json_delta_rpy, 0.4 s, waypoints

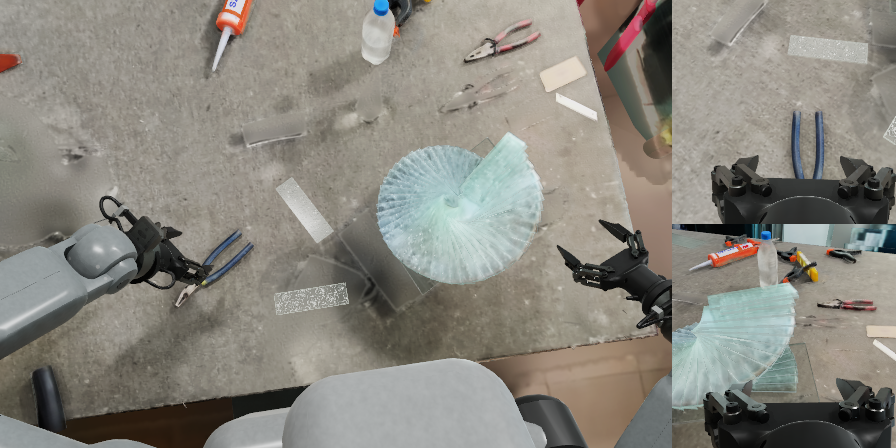R 297 -455 209, 74 31 -60, 38 -92 0, 89. L 385 223 121, 22 -32 -92, -80 -60 1, 89. Camera 114 -1 1313, 23 -3 -97, -14 -99 0

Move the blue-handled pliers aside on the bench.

{"left": {"position": {"x": -23.8, "y": 3.8, "z": -32.8}, "rotation": {"roll": 6.4, "pitch": 4.0, "yaw": -0.6}}}
